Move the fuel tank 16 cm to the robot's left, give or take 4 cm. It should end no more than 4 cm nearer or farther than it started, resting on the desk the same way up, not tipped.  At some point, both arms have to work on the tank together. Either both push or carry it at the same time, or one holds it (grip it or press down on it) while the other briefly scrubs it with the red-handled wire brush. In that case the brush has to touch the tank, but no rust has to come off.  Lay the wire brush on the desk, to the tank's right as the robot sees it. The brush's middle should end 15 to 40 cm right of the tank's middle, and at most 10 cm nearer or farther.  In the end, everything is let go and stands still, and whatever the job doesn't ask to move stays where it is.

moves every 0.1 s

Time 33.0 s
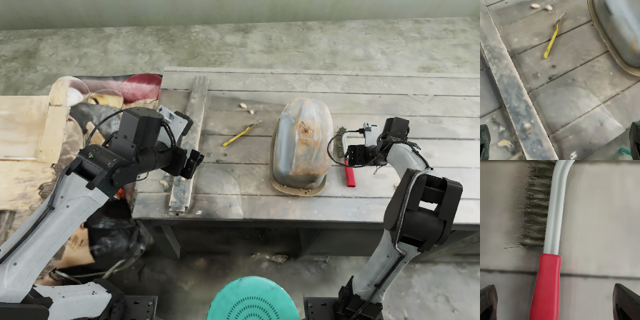C555 R603692394493582556600503507081 L465638358538565565587500450098

R491462553527488501505
R491472556526489501509
R490478557525489501509
R490477554525489501505
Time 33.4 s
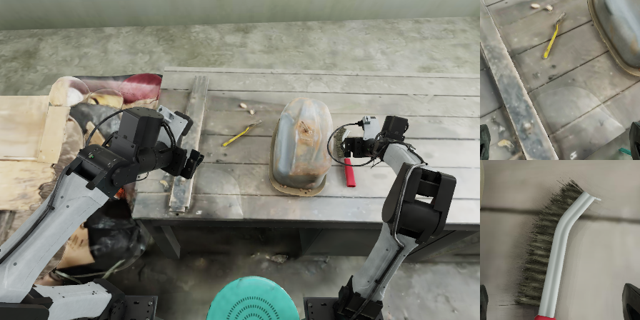C555 R603693407488571569599503514091 L465638358538565565587500450098

R484476553526489501507
R478474553527489501506
R469474544523490501500
R463475534518492501500
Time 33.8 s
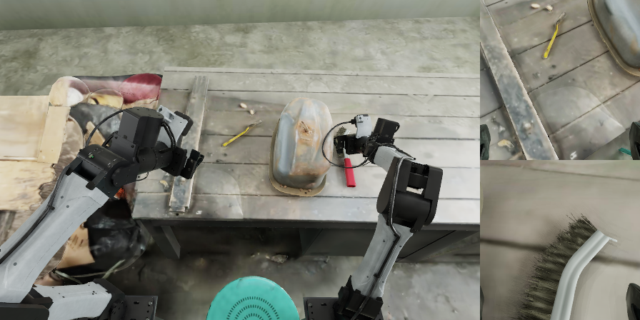C555 R599697417483561578598502520097 L465638358538565565587500450098

R458472522513492500500
R455472514511492501500
R455477507508492501500
R450478503506490501500
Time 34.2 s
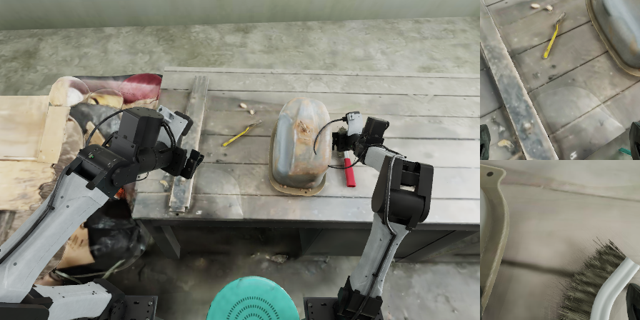C555 R593696421481555581597500523097 L465638358538565565587500450098

R437478501505486501500
R425478498504482501500
R431478497503483501500
R429478496503483501500
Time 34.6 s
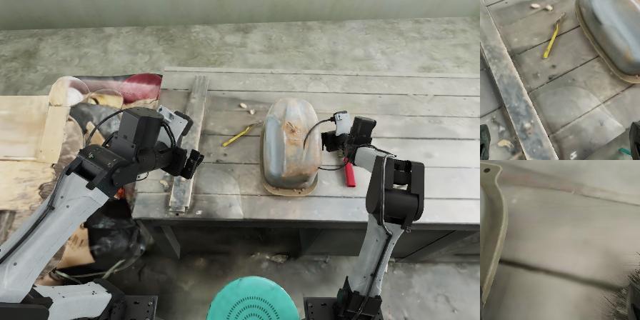C555 R581696421476555580596500529097 L465638358538565565587500450098

R430477495503483501500
R440475495504485501500
R438472495505486501500
R434471494505487502500
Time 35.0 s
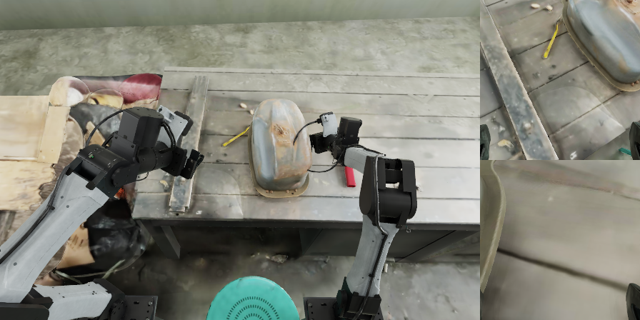C555 R570697420471556577594500535097 L465638359538565565587500450098

R440471495505489502500
R436471496506490502500
R435471496506491502500
R440470497506493502500
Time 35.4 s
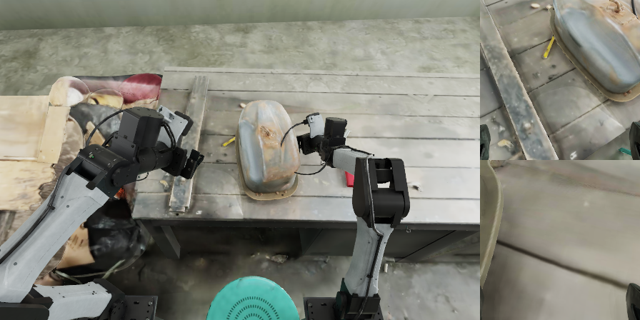C555 R558698419469557576592500538097 L465638359538565565587500450098

R445470497506493502500
R468466496505494502500
R489461495504494502500
R512451487502495501500
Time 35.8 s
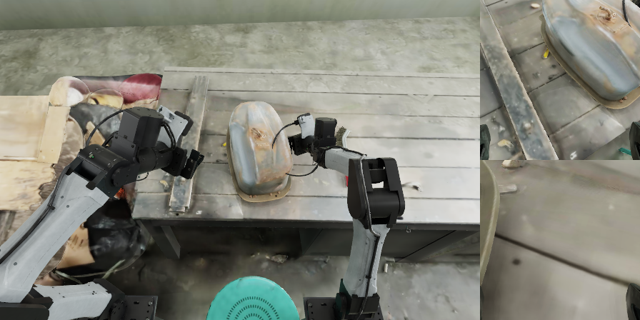C555 R552698417468558575592500540097 L465638359538565565587500450098

R526441480501495500500
R525430465501495499500
R518428452500495498500
R507433441498494498500
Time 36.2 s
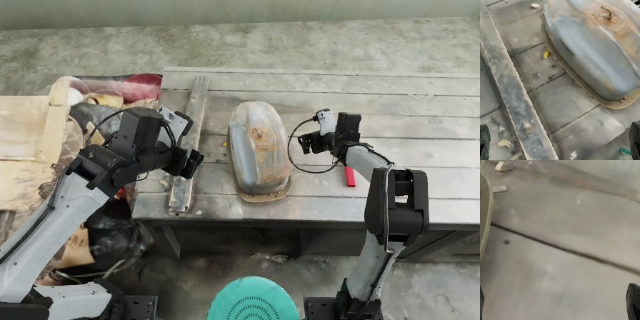C555 R564683407470561574593500538097 L465638359538565565587500450098

R500438437496493498500
R501445437495494499500
R504450437495495499500
R503457442495496499500
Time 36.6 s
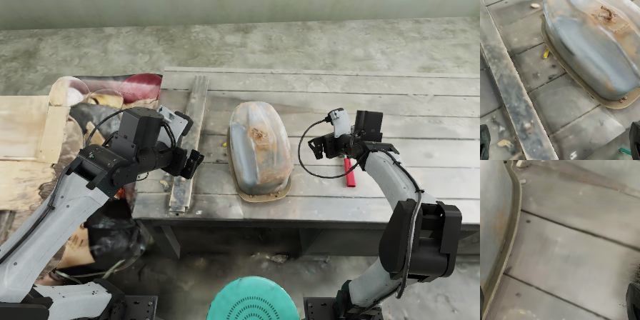C555 R567668390471565570592499539097 L465638359538565565587500450098

R501461447495495499500
R497468458496495500500
R496472465497495500500
R494475478500495501500
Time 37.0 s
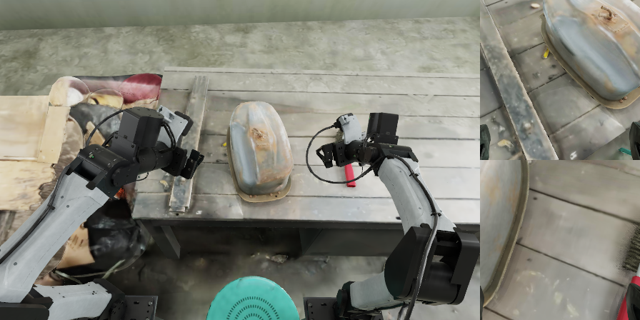C555 R570664379472571565592501539097 L465638359538565565587500450098

R492474487503495501500
R491473493506495501500
R491471496507495501500
R491470497507496501500
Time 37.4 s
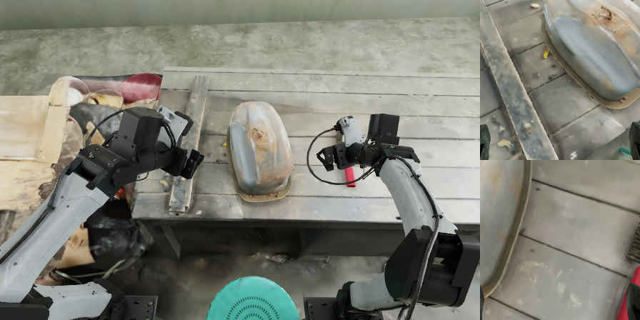C555 R570665377472573562592502540097 L465638359538565565587500450098

R491470497508496501500
R492470498508496501500
R492469498508496501500
R492470499508496501500
R492470499508496501500
R492470499508496501500
R492470499508496501500
R492470499508496501500
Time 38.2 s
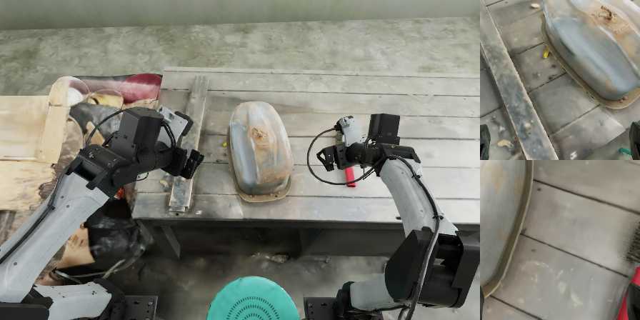C555 R570663376471572563592501540097 L465638359538565565587500450098

R493472499507496501500
R495481499505497501500
R497493499
R498502499
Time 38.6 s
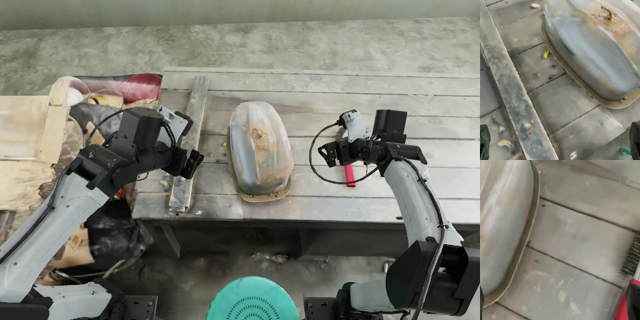C555 R568656376469568567591499542097 L465638359538565565587500450098

R498503499
R498502500
R499502500
R499503500
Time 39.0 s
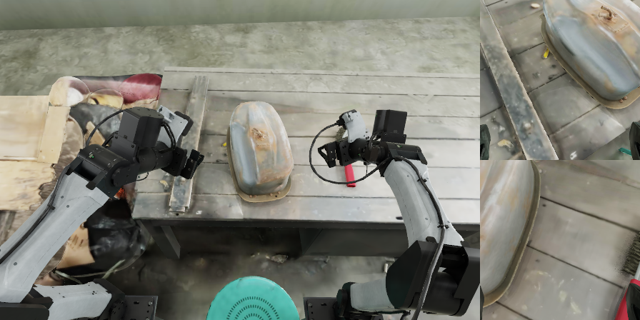C555 R568657376469568566591500542097 L465638359538565565587500450098

R499502500
R499502500
R499502500
R500502500
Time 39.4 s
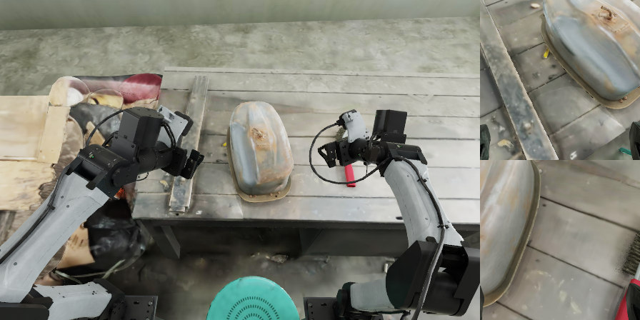C555 R568657376469568566591500542097 L465638359538565565587500450098

R499502500
R499502500
R499502500
R500502500
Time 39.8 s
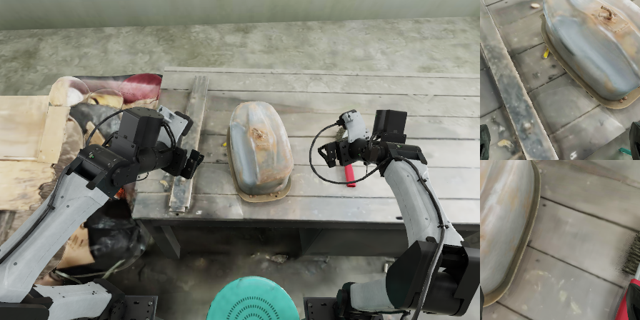C555 R568657376469568566591500543097 L465638359538565565587500450098

R499502500
R499502500
R499502500
R500502500
R500502500
R500502500
R499502500
done
